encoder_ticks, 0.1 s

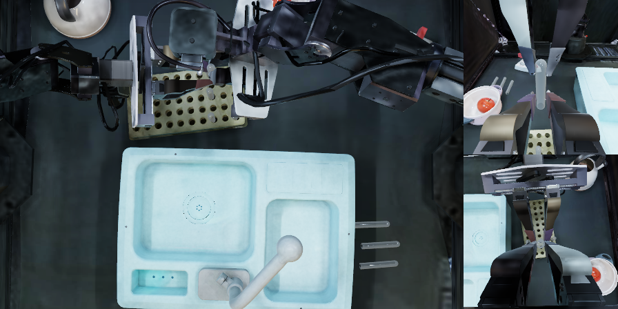R joints -21 8 -9 11 60 -21, 143 26 262, 3 52 -85, 100 -4 0, 9. L joints 32 -7 44 62 -30 131, 142 39 218, 5 -94 -34, -100 -5 0, 9. Camera 3 1 875, 4 0 -100, 1 -100 0
1808,2141,1940,2173,2731,1813,9,2409,1966,2554,2754,1702,3543,9

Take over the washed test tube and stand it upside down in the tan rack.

1807,2144,1941,2174,2725,1810,0,2410,1974,2551,2761,1704,3539,0
